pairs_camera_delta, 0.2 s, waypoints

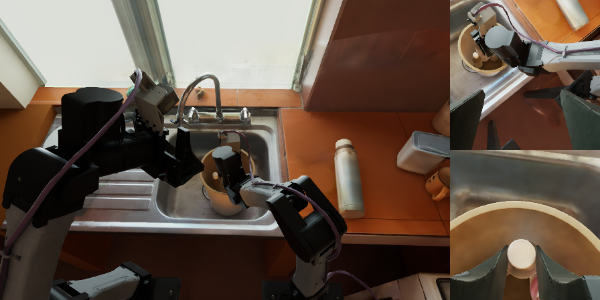R 8 36 940, -10 -47 88, 99 -11 5, 29. L -80 13 536, 67 -18 72, 73 37 -57, 84. Camera 872, -2 -56 -83

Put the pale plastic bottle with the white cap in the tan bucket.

R: position x=+0 y=+1 z=+1 rotation rx=-0.5 ry=+0.4 rz=-0.4 grip=+17 | L: position x=+0 y=+0 z=+0 rotation rx=+0.0 ry=+0.2 rz=+0.3 grip=+1
